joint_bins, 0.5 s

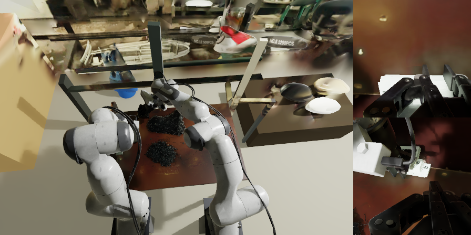R joints 21 61 11 -65 53 105 71, 545 276 108, -49 72 -49, 87 44 -21, 2. L joints -3 15 16 -153 13 168 -97, 401 352 13, -1 11 -99, -100 -9 0, 28. Camera -111 11 1247, 51 0 -86, 1 -100 1

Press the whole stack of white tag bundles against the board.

128 128 128 129 127 128 130 5 128 128 128 128 128 128 128 82
